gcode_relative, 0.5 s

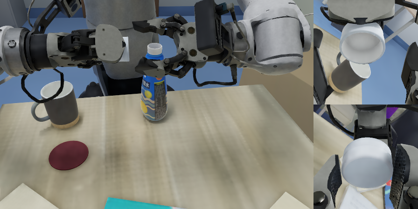R 388 25 282, -1 100 0, 71 0 71, 43. L 390 56 288, 1 -100 0, -71 0 70, 61. Camera 797 45 478, -79 8 -61, 9 100 2

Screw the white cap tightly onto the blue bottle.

T1 G91 G1 X-21.1 Y9.6 Z-1.6 A-12.3 B-2.4 C2.8 S36.7
T2 G91 G1 X-42.8 Y74.4 Z-24.2 A17.6 B-15.7 C3.8 S82.9
